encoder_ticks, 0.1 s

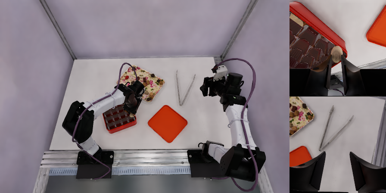R joints -13 63 52 -23 -23 -14, 331 -314 219, 83 23 -51, 26 -97 0, 61. L joints -40 96 70 -51 -2 -15, 239 103 90, 17 -11 -98, -42 -91 2, 24. Camera -158 17 966, 50 1 -87, -1 -100 -2
1902,2759,2636,1781,1781,1883,61,1595,3142,2840,1464,2023,1882,24

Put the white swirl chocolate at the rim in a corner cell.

1902,2759,2636,1781,1781,1883,60,1591,3122,2824,1442,2026,1870,17
